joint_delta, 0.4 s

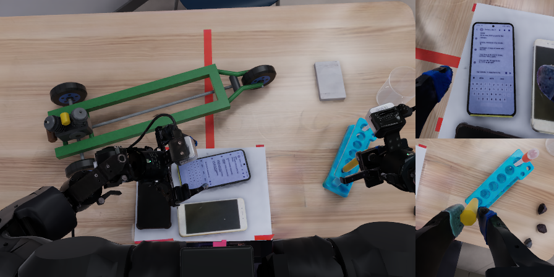R joints 32 104 -74 124 82 -11 -19, 208 -259 196, 45 13 -88, 28 -96 0, 13. L joints -25 -43 66 79 -23 -32 -1, 236 41 81, 16 -77 -62, -98 -21 0, 87. Camera 12 15 890, 33 1 -94, -4 -100 -2

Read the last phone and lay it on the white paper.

R491477489483490489512487 L480417514594449500535501
